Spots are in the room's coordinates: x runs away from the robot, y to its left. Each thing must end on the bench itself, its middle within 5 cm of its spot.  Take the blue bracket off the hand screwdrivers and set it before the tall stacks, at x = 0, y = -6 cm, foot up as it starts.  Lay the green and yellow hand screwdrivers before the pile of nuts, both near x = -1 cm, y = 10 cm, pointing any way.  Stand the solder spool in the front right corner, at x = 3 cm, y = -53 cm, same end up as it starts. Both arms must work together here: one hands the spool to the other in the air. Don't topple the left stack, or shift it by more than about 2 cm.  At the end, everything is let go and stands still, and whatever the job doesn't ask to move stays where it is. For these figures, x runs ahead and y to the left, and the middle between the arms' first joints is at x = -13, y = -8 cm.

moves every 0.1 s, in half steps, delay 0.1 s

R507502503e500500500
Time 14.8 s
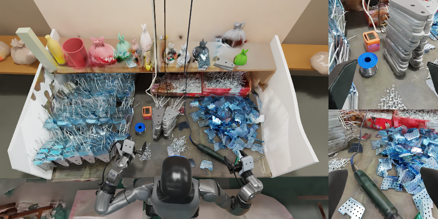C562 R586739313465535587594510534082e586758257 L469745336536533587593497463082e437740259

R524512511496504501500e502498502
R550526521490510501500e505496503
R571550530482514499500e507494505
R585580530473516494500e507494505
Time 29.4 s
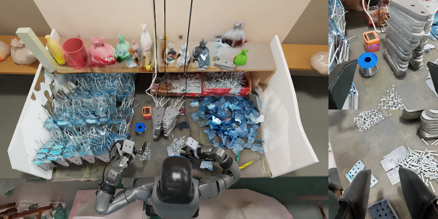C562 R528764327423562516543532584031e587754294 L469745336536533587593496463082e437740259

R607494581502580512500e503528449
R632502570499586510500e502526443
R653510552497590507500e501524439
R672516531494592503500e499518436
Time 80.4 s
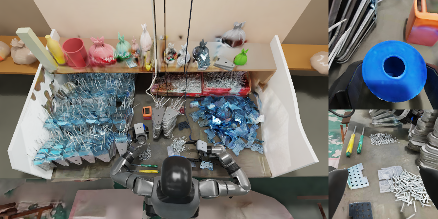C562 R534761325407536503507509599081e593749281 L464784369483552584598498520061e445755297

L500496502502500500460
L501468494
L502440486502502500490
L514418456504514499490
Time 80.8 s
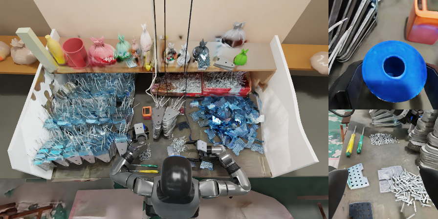C562 R534761325407536503507509599081e593749281 L464783367483554582598500520061e444754296

L525404438510524497490
L533420436510534497490
L538436456511536492490
L531446475513530492490e483466464
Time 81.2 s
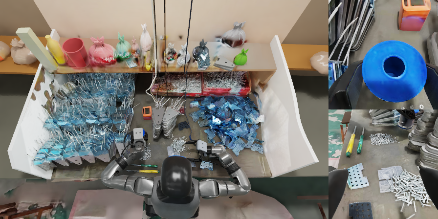C562 R534761325407536503507509599081e593749281 L466774355494557582600502506061e437745289

L521454493515518492490e493486479
L516456496513514494490
L512462496512514498490
L511464494512514498490
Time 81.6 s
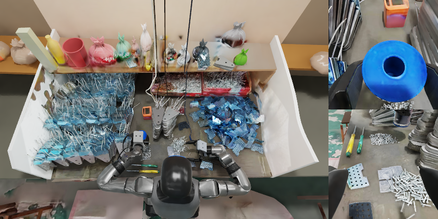C562 R534761325407536503507509599081e593749281 L469771351506556583600499493061e435741284

L512464496512512496490
L510464499512510496490
L510464501512510496490
L510468499512512496490
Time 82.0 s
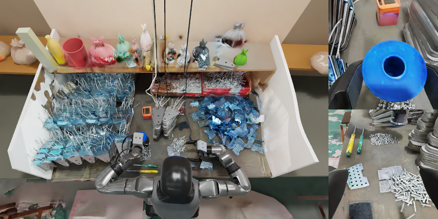C562 R534761325407536503507509599081e593749281 L470769348512556582599499486061e434738281

L506472501510510499490
L503472508512504498490
L502472512512500498490
L501478510510500499490
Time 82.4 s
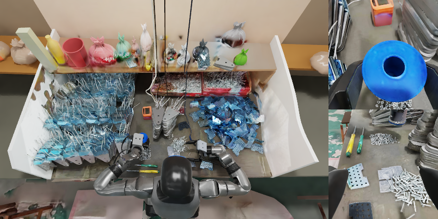C562 R534761325407536503507509599081e593749281 L471768346517556582598498481061e434737279

L501480510510500499490
L501482510508500499490
L501482510508500499490
L499482510508498497490
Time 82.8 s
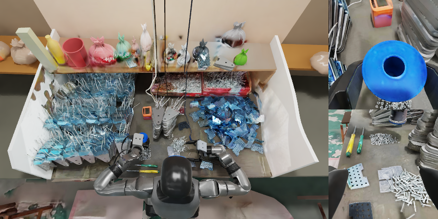C562 R534761325407536503507509599081e593749281 L471767347517555582598499481061e434737279

L499484508508498497490
L499484508508498497490
L501482510508498497490
L501480510508500497490
L501482510508500497490
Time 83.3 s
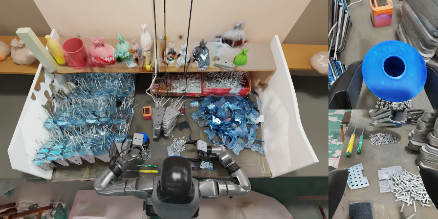C562 R534761325407536503507509599081e593749281 L472767347517555582598499481061e434737279

L499484508508498497490
L499482510508498499490
L499482510508498499490
L516488496507512495490
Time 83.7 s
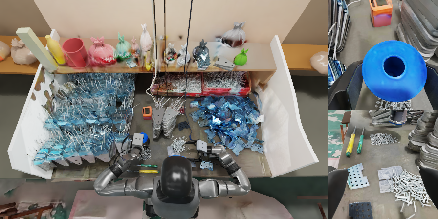C562 R534761325407536503507509599081e593749281 L472767346517555582598499480061e434737279

L532496481507526491490
L544496471508538489490
L549492473512542488490
L550492470510544488490
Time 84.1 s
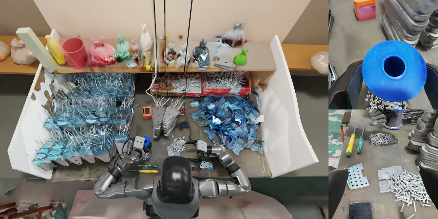C562 R534761325407536503507509599081e593749281 L477770341532555577594493466061e434739275

L550496468508544489490
L552494470508544489490
L554494470508544489490
L558492469506544489490
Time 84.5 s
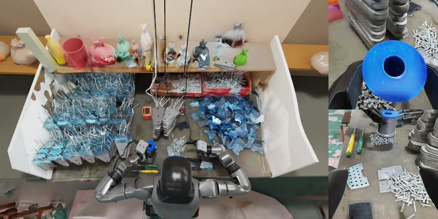C562 R534761325407536503507509599081e593749281 L485772335554553566581489442061e434741272

L559488473506544489490
L562482479507544493490
L560482481507544493490
L562478483505544495490
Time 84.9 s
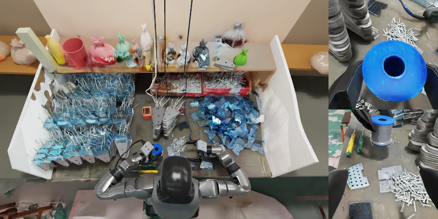C562 R534761325407536503507509599081e593749281 L495771331571550549562489422061e434741276

L560478485504544497490e505494560
L561476487502542500490
L560480485498542500490
L559480487498538500490
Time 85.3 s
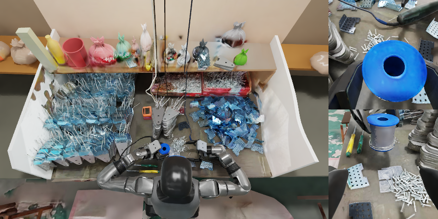C562 R534761325407536503507509599081e593749281 L506766330582548531538494408061e436740288

L549484489498534502490
L537488492498528502490
L522490497498516500490
L520488501502512500490
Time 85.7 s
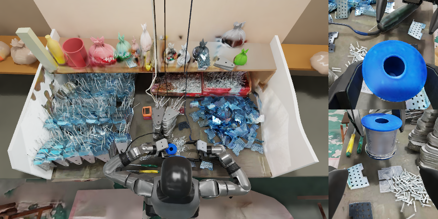C562 R534761325407536503507509599081e593749281 L514764328585551514519495402061e440743299

L520484501502512498490
L524478500503514495490
L521482503503512495490
L521482503504512497490
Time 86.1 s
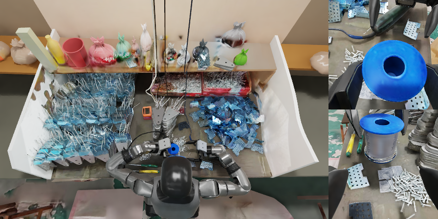C562 R534761325407536503507509599081e593749281 L517763327585552507512495401061e442744303

L521480503505512495490
L519480503505512495490
L515482504503508495490
L511482504503504495490
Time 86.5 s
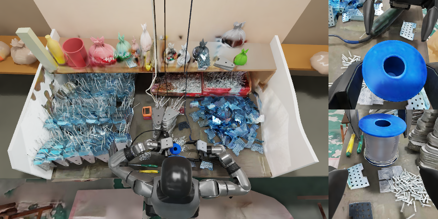C562 R534761325407536503507509599081e593749281 L520762327585553502505496400061e445744306

L508486503503502495490
L508484503503502493490
L508482503503502492490
L508482503505502491490
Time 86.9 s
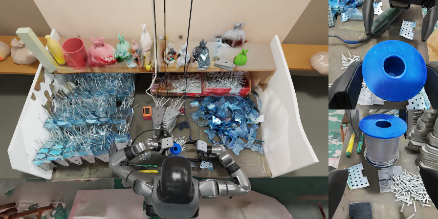C562 R534761325407536503507509599081e593749281 L520763327584554502505495400061e445744307

L508482503505502491490
L509480505505502491490
L508480503505502493490
L508480503505502493490
R488502502 L509482505505502493490
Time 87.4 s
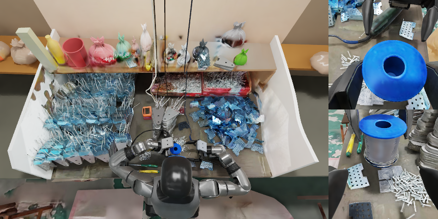C562 R534761325407536503507509599081e593749281 L520763327584554501505495400061e445744307

R478506501 L508482503503502493490
R472510502 L508482503505502493490
R472512500 L508482503505502493490
R474510500 L508482503503502492490
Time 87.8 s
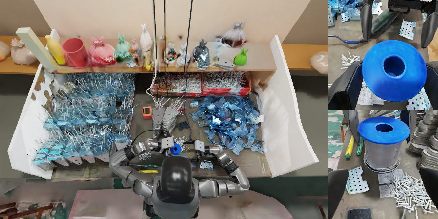C562 R531762325407536503506509599081e593750282 L520762327584554502505496400061e445744307

R476510500 L508482503503502492490
R482508501 L509482505503502492490
R484506500 L508482503505502491490
R484504500 L508482503505502491490
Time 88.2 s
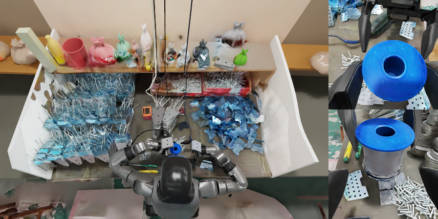C562 R527763325407536503506509599081e591752285 L520763328584554501505495400061e445744307

R482504501 L508482503505502493490
R484504500 L508480503505502493490
R484504500 L508480503505502493490
R486504500 L508482503505502493490
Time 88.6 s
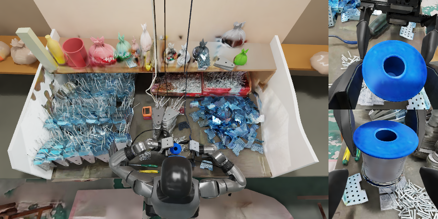C562 R524763326407536503506509599081e591753286 L520762328584554501505495400061e445744307

R486502500 L508482503505502493490
R488502500 L508482503505502493490
R488502500 L508482503505502493490
R488502500 L508482501505502491490
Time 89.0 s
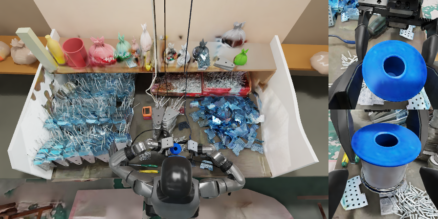C562 R523763326407536502506510599081e590754287 L520762328584554501505496400061e445744307

R486502500 L508484501503502493490
R486502500 L506488501501502494490
R486502500 L504490501
R488502500 L502492502
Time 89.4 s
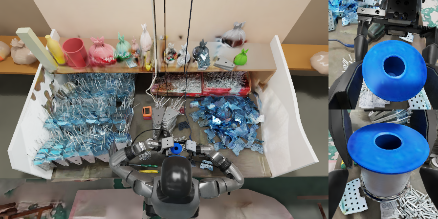C562 R521763326407536502506510599081e589755289 L521761328585553502504497400061e445743307

R488502500 L502492502
R490502499 L502492502
R492502501 L502492502
R496500501 L502492502
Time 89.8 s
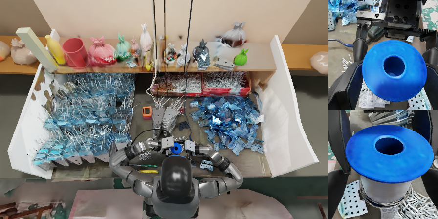C562 R519763326407536502506510599081e588755289 L520761328585553501504497400061e445743307

R496500501502500500460 L502492502
R498500500500500500460 L502494502
R498500500502500500460 L502494502
R498500500500500500460 L502494502
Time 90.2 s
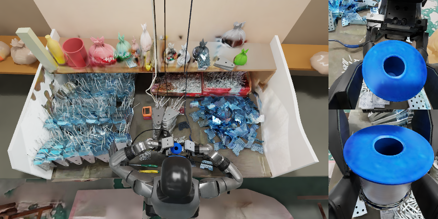C562 R519763326407536503507510599051e588755290 L521761328585552501503497400061e445744307

R498500500502500500460 L502494502
R498500498500500500460 L502494502
L502494502
L502494502
L502494502
L502494502
L502496502
L502496500
L502496500
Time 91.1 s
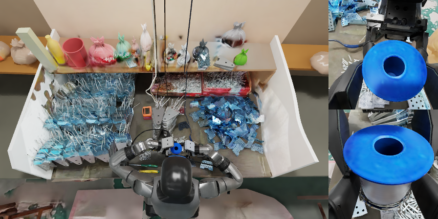C562 R519763326407536503507510599051e588755290 L521761328585552501503496400061e445743307

L502496500
L502496502502500498522
L502496502502500498522
L498502500500498502517
R494484503507496505490 L492520497495498509500
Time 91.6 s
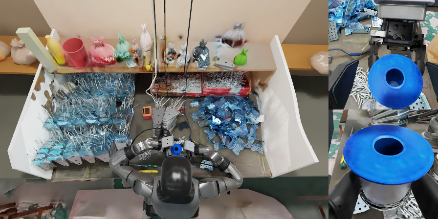C562 R519766325408539503508512599051e588755289 L522758328588547502502499400080e446743307

R494486503507498505490 L492520497495498509500
R497490505505498503490 L492520497495498509500
R498494502 L492520497496498511500
R506490501502502502490 L481514497496498511500
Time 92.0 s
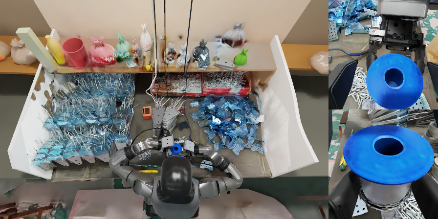C562 R519765326407538503507511599051e588755289 L522757328588547502503499400081e445743307

R512484500502506502490 L471510496495500509500
R518478499502510502490 L463506495495500509500
R518476501503510504490 L465502495495500507500
R518478501502510502490 L465500495495498507500
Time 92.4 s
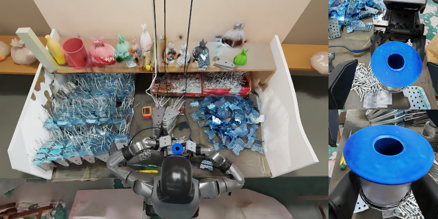C562 R521763325408538506511511599051e590754287 L518756328587548503503499400081e443741305

R518478501502510502490 L465500493495498507500
R516478500504510501490 L469502494495498507500
R520482501502510502490 L469502494495500507500
R525482502502512502490 L467502495495500507500
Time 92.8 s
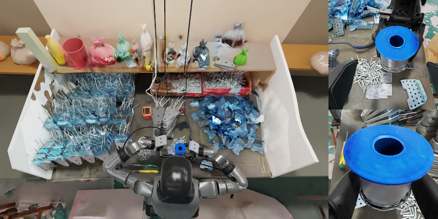C562 R525761325408538512517511598051e592751283 L513753328587548503503500400081e440738301

R529482502502514502490 L465500497495498507500
R529478502505514503490 L465498499493498505500
R529478502507512503490 L464498499493496505500
R529478504507512503490 L464498499493496505500
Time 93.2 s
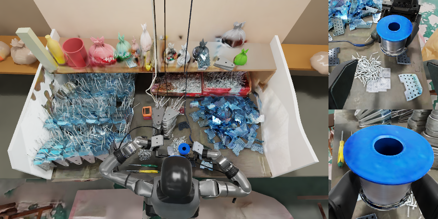C562 R530760324410538519526512596051e594749278 L509750327587549502502500400081e438734296

R527480504507512503490 L465498499495496505500
R527484504504512501490 L478502501495498505500
R529488502504510501490 L486508502495498505500
R531492502504510501490 L490514501493496507500
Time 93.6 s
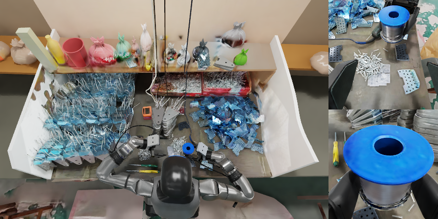C562 R535759324412538527534512593051e595747272 L505748327588548502502501400081e436731293

R533494501504510501490 L490520501491494507500
R535496505506512501490 L490520501491494507500
R535496505504512499490 L490520499491496507500
R535496505504512499490e498490470 L490520499491496507500
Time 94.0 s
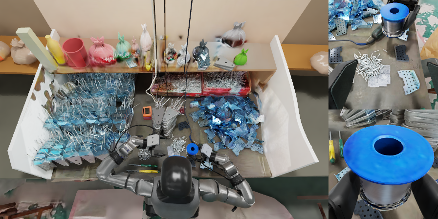C562 R540759323413537533540512591051e594747266 L505748327588548502501501400081e436731293

R533496503504510499490 L490520501491496507500
R533496501504510501490 L490518501493496507500
R533496501506512501490 L490520501491496507500
R534498499504512499490 L490520501491496507500
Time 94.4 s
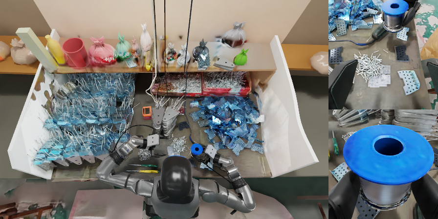C562 R546760323416537539546512588051e593746261 L505747327588548502501501400081e436731293

R534498499504512497490 L490520501491494507500
R534496499502510498490 L490522501491494507500
R536498499502512500490 L490522501491496509500
R536498497502512500490 L492518501493496507500
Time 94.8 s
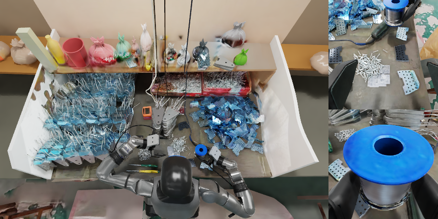C562 R551760322419537545553511584051e592746256 L505747327588548501501501400081e436731293

R534500497502512500490 L490522501491496507500
R534498497502510498490 L490524499489494508500
R536498497502510498490 L490522501491496509500
R536498495502510500490 L490522501491496509500
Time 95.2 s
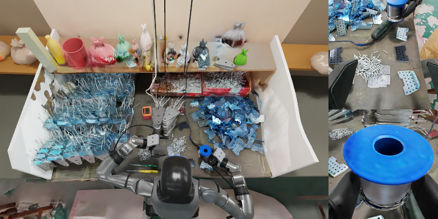C562 R557760321423537551558511580051e590746252 L505747327588547501501501400081e436731293

R536498495502512500490 L490522499491496509500
R536500495502512500490 L488524502489494508500
R538500494500512498490 L488522502491494507500
R537500492500512498490 L490520501491494507500
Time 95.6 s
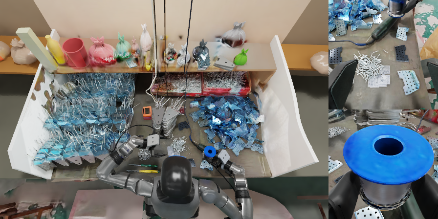C562 R562761320426537557564511576051e588746249 L505747327588548501501501400081e436731293

R535500493500512498490 L490520501493494507500
R536498495502512500490 L490520501493496507500
R536500495502510500490 L490518499493496507500
R537500492500512498490 L490518501493496509500
